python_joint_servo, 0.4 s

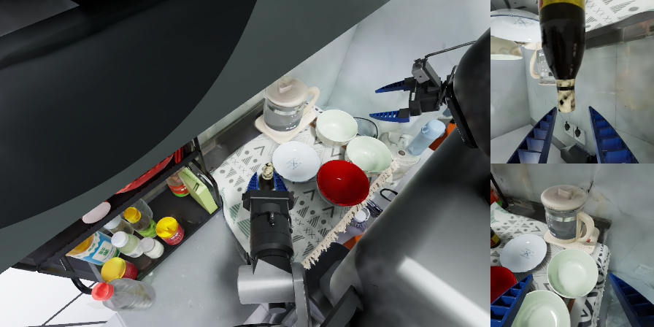R joints 46 -37 -48 -125 74 -58 34, 250 -409 218, 77 32 -55, 39 -92 1, 102. L joints 15 30 -30 -139 -158 -30 101, 319 5 190, 70 -65 -29, 68 73 0, 44. Camera 130 255 771, 37 -35 -86, -68 -73 0
right.servo_j([0.803, -0.650, -0.841, -2.186, 1.283, -1.009, 0.599])
right.gripper.move(0.102)
left.servo_j([0.262, 0.524, -0.521, -2.431, -2.750, -0.523, 1.770])
left.gripper.move(0.044)

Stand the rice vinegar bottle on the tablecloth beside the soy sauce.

left.servo_j([0.433, 0.628, -0.279, -2.477, -2.678, -0.387, 1.686])
